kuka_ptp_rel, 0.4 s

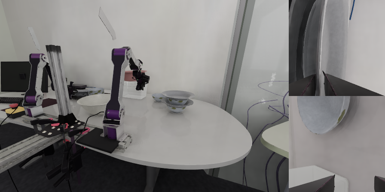R joints 10 111 86 -23 7 99, 515 -221 155, 65 -1 -76, -76 1 -65, 34. L joints 25 114 40 51 10 -86, 439 465 78, 90 24 -37, 36 9 93, 6. Camera -372 -583 348, 90 36 -27, 37 -93 0

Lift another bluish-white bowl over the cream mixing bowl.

R: PTP_REL {A1 -3.62, A2 8.53, A3 11.40, A4 -6.03, A5 0.55, A6 1.61}
R: GRIP(35.6)
L: PTP_REL {A1 -0.09, A2 -0.60, A3 0.10, A4 -0.78, A5 -0.23, A6 0.15}
L: GRIP(18.2)
